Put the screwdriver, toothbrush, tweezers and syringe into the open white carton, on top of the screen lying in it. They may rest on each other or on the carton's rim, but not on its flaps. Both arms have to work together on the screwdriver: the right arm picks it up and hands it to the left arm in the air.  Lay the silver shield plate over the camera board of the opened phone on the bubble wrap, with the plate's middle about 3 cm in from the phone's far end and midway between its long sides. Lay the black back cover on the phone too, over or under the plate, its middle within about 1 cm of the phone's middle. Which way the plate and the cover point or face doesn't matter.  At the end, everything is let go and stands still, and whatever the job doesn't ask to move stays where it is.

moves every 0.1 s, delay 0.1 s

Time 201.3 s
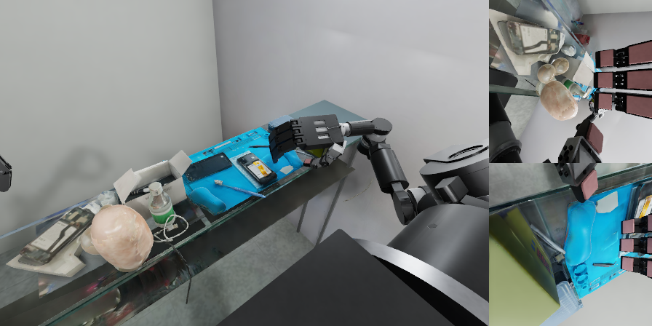C542 R549642413454566440421500561088e619635354 L386580319598481497492474404040e328605196 E464541

R501500502
R501500502500498498500
R502500501
R501499501
hold
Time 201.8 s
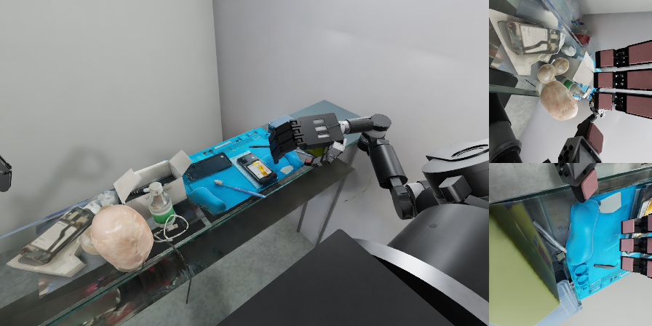C542 R550642414458567439419503559088e618633357 L386580319598481497492474404040e328605196 E464541

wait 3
R499502500500500500477
R497505500500500500477
R498506500
R500506500
R503504497500501500500
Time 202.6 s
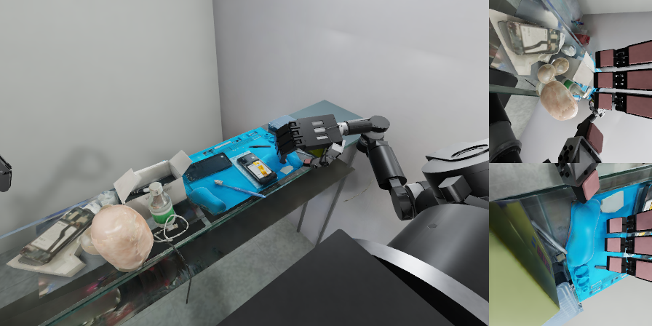C542 R549644414458567439419502559065e619634356 L386580319598481497492474404040e328605196 E464541

R506502494500503500500
R506502491501507502500
R505502490502511503500
R505503489502512502500
R505503488502513502500
